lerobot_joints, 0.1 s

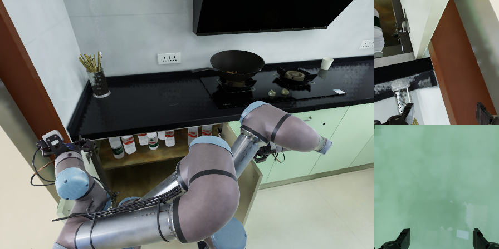R joints 27 -43 76 -31 -66 -186, 398 -414 -157, -6 100 4, -99 -5 -10, 88. L joints -13 -50 -154 6 36 33, 401 357 73, 92 35 -18, -29 91 29, 87. Camera -252 13 583, 77 -16 -61, -20 -98 0
{"right_j1.pos": 27.3, "right_j2.pos": -42.9, "right_j3.pos": 76.3, "right_j4.pos": -31.3, "right_j5.pos": -65.7, "right_j6.pos": -186.4, "right_grip.pos": 100, "left_j1.pos": -13.3, "left_j2.pos": -50.1, "left_j3.pos": -153.8, "left_j4.pos": 5.5, "left_j5.pos": 36.1, "left_j6.pos": 32.6, "left_grip.pos": 99}

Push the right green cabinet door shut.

{"right_j1.pos": 28.4, "right_j2.pos": -42.2, "right_j3.pos": 77.9, "right_j4.pos": -32.0, "right_j5.pos": -65.8, "right_j6.pos": -187.8, "right_grip.pos": 100, "left_j1.pos": -13.3, "left_j2.pos": -50.1, "left_j3.pos": -153.8, "left_j4.pos": 5.5, "left_j5.pos": 36.1, "left_j6.pos": 32.6, "left_grip.pos": 100}
